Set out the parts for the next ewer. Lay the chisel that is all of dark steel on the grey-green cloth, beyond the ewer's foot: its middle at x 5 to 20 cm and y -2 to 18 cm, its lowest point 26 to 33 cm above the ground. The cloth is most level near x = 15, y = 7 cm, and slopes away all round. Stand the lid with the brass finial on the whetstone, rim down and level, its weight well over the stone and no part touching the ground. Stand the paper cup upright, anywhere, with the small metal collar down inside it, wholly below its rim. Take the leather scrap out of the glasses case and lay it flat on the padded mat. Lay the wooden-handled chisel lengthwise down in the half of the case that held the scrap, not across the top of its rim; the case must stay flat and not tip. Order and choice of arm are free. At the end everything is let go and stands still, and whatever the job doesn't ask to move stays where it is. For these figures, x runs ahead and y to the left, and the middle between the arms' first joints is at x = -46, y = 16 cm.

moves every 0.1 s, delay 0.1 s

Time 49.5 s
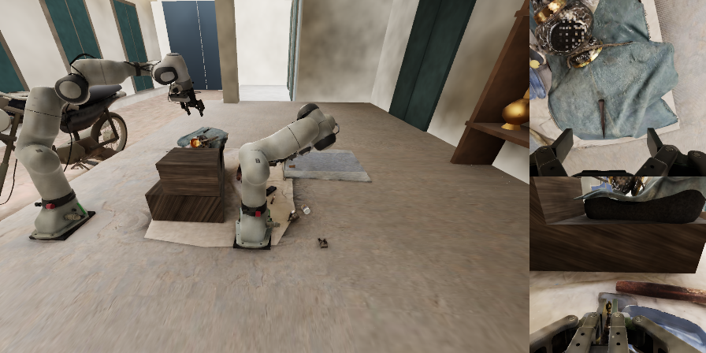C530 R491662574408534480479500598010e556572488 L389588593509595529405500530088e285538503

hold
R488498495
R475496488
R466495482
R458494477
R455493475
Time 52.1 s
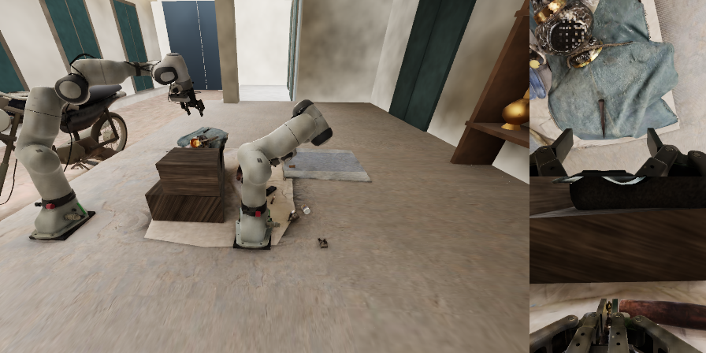C530 R464671566409535480481505598010e552569492 L389588593509595529405500530088e285538503

R498501505504498503491
R497501504504498503491
R497501504503498503491
R498501502502498502491
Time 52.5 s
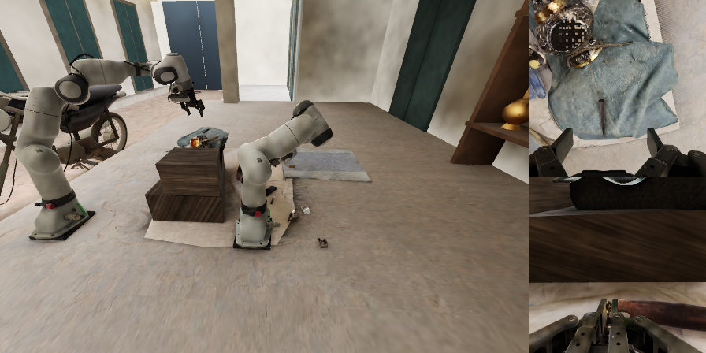C530 R464672567408535481480503598010e552570492 L389588593509595529405500530088e285538503

hold
hold
hold
hold
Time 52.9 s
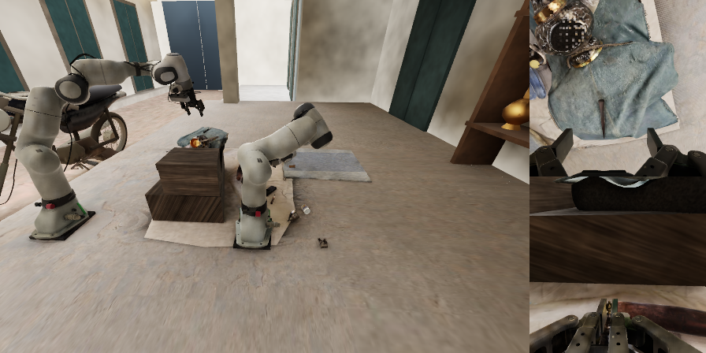C530 R463672567408533479478501598010e553573493 L389588593509595529405500530088e285538503

hold
hold
hold
hold
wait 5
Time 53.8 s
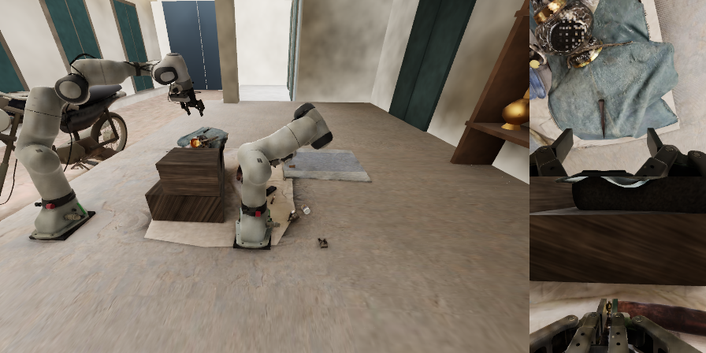C530 R464672567408533480478500598010e553573493 L389588593509595529405500530088e285538503

hold
hold
R499500499500501500527
R499500499500500500527
R499500499500500500527
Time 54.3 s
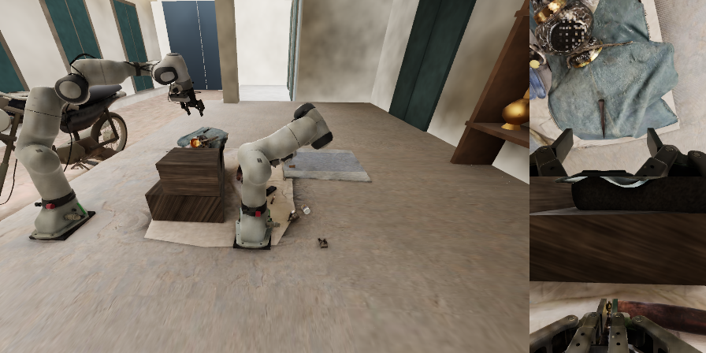C530 R464672567408534480479500598015e553573493 L389588593509595529405500530088e285538503

R498499498500500500516
R498499498
R498499498
R499499499
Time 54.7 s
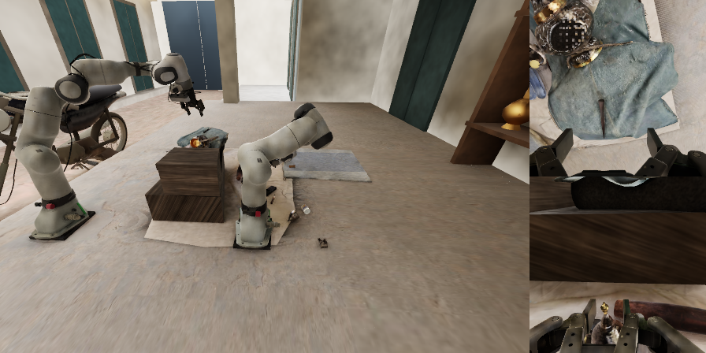C530 R464672567408534480479501598036e553573492 L389588593509595529405500530088e285538503

hold
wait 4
R510485501498501498500
R520472502495501497500
R524470497489503492506
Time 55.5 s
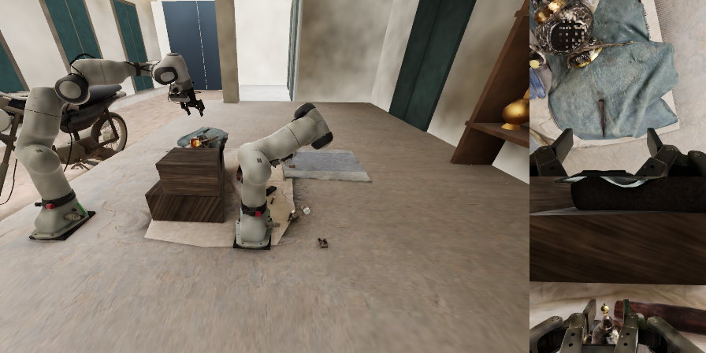C530 R464671568408534480480501598036e553572492 L389588593509595529405500530088e285538503

R526474491483504487506
R523482485480505484509
R519487480478505483500
R516490477478506483507
